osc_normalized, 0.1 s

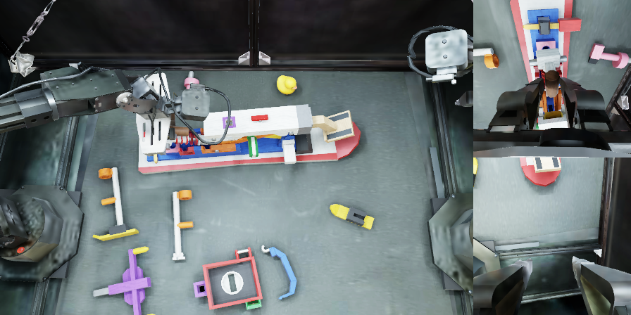R 207 -332 286, 19 9 -98, 98 -2 19, 39. L 201 166 117, 12 -21 -97, 99 6 11, 19. Camera -127 -7 849, 35 5 -94, 3 -100 -4

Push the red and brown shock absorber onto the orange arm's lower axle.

[0.000, 0.000, 0.000, 0.000, 0.000, 0.000, -0.27, 0.001, -0.013, -0.001, 0.000, 0.000, 0.000, 1.00]
